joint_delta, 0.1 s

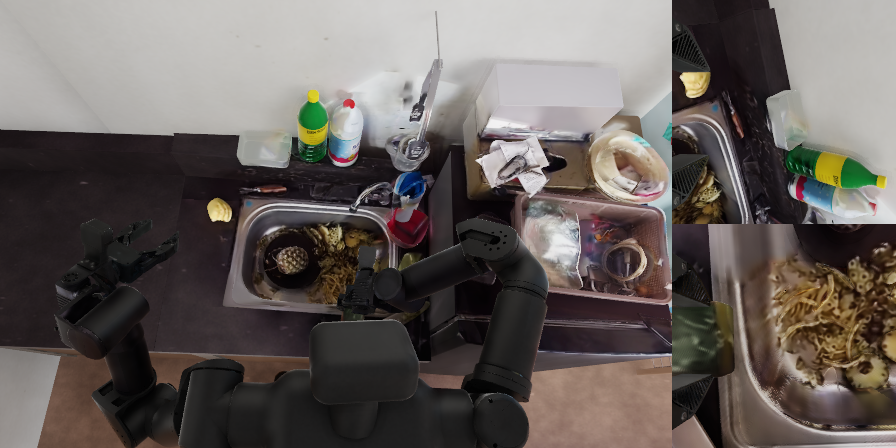R joints 87 -159 -48 -120 -168 -20 -48, 271 -27 62, -2 5 -100, -12 -99 -5, 57. L joints 3 33 46 -141 -17 81 -91, 380 435 381, 75 -34 -56, -38 -92 4, 71. Camera 34 34 1329, 37 0 -93, 3 -100 1

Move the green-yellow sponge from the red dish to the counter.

R502491492509536540515487 L500500500500500500500499
